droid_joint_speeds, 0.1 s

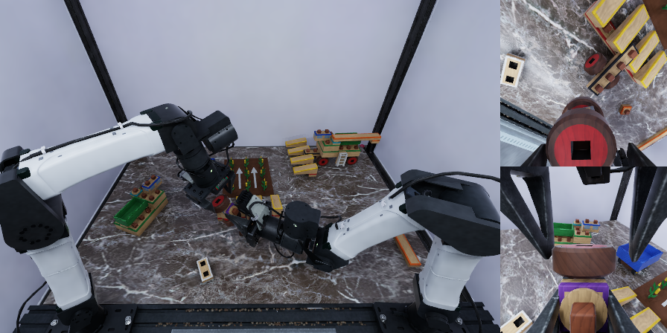R joints 72 104 42 61 8 -9, 195 55 189, 48 88 -1, 87 -47 14, 31. L joints -57 102 105 -79 2 -107, 210 86 219, 11 -24 -96, 77 -59 23, 63. Camera -179 3 660, 76 1 -65, 0 -100 -1

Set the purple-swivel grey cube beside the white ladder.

[0.01, 0.03, 0.14, -0.24, -0.04, -0.06, 1.00, 0.46, -0.39, -0.24, -0.04, -0.05, 1.32, 0.32]
